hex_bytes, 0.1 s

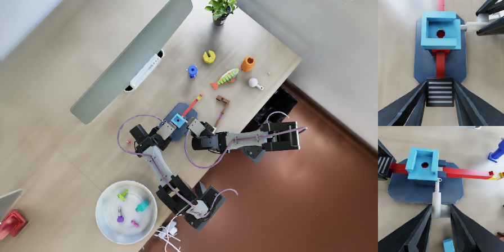R 26 1121 110, -48 73 49, 64 -9 77, 31. L -112 1120 76, 35 86 38, 75 -2 -66, 44. Camera 1176, 0 100 10, 100 0 0

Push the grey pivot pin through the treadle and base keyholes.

8118008128067FF808FFD7FC8007FD80080080088A
